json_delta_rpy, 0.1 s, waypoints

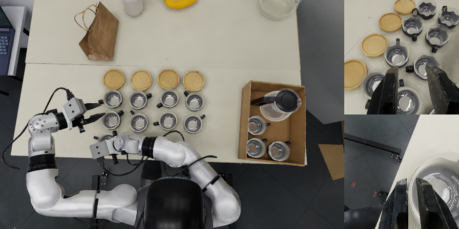R 142 256 63, -23 59 -77, 93 36 -1, 6. L 274 248 212, 41 -72 -56, -87 -49 1, 26. Camera 142 1 896, 18 2 -98, 3 -100 -1

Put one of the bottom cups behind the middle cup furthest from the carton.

{"right": {"position": {"x": -1.3, "y": 0.3, "z": -18.0}, "rotation": {"roll": 0.0, "pitch": -0.3, "yaw": 0.1}, "grip": 0.00}, "left": {"position": {"x": 0.0, "y": -0.7, "z": 0.5}, "rotation": {"roll": -0.1, "pitch": 0.1, "yaw": -0.7}, "grip": 0.33}}
